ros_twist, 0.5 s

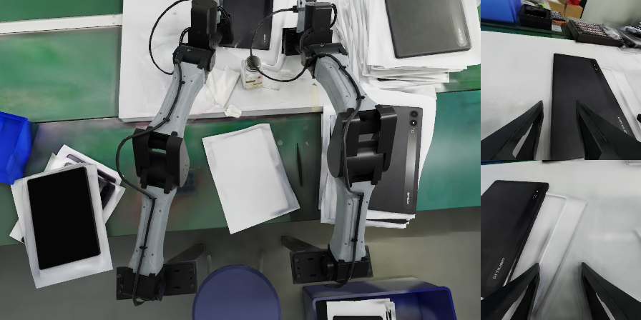R 654 -203 46, 73 7 -68, 5 -100 -5, 59. L 698 11 79, 83 -26 -50, -18 -96 20, 48. Camera 145 1 766, 20 -2 -98, -8 -100 0

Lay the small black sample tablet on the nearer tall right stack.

right_twist: {linear: {x: 0.000, y: -0.004, z: -0.026}, angular: {x: -0.01, y: 0.02, z: -0.02}}
right_gripper: {position: 0.060}
left_twist: {linear: {x: -0.001, y: -0.003, z: -0.046}, angular: {x: -0.06, y: 0.03, z: 0.00}}
left_gripper: {position: 0.047}
